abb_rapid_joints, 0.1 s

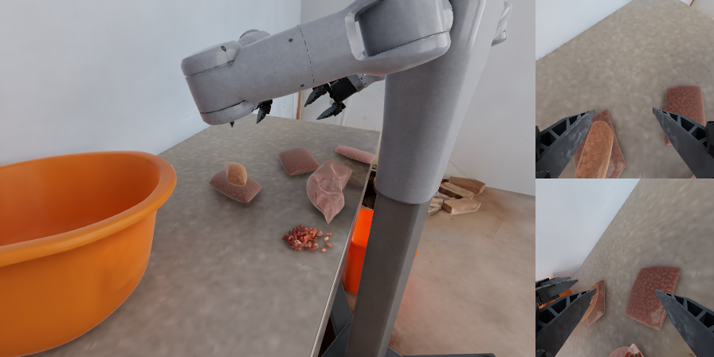R joints -69 -4 43 -128 135 7 -23, 398 -174 189, 60 46 -66, -15 -74 -65, 82. L joints 24 -47 -15 -105 -120 47 57, 485 67 179, 46 -20 -87, -41 -91 0, 83. Camera -205 701 486, 60 -64 -47, -73 -68 0
T_ROB_R: MoveAbsJ [-68.5,-3.5,42.9,-128.0,135.3,6.7,-22.8], vmax, fine, tool0;
T_ROB_R: g_MoveTo 82.1;
T_ROB_L: MoveAbsJ [24.2,-47.5,-15.4,-104.9,-120.0,47.3,57.5], vmax, fine, tool0;
T_ROB_L: g_MoveTo 82.6;

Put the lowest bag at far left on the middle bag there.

T_ROB_R: MoveAbsJ [-71.8,-2.5,40.3,-127.0,136.0,2.8,-16.3], vmax, fine, tool0;
T_ROB_L: MoveAbsJ [24.9,-51.1,-14.0,-101.6,-116.7,47.9,55.5], vmax, fine, tool0;
